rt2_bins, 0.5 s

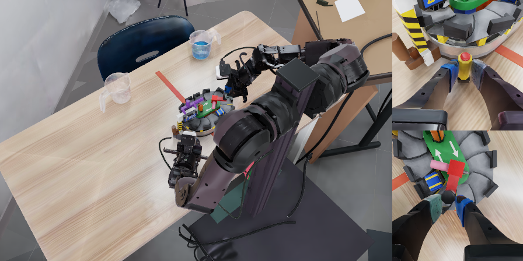R 295 -74 121, 27 42 -87, 86 -51 2, 14. L 263 91 34, 62 -70 -34, -75 -67 0, 14. Camera -261 462 1105, 43 -31 -85, -59 -81 0

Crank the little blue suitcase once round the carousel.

0 127 130 128 128 128 128 255 128 128 128 128 128 128 255
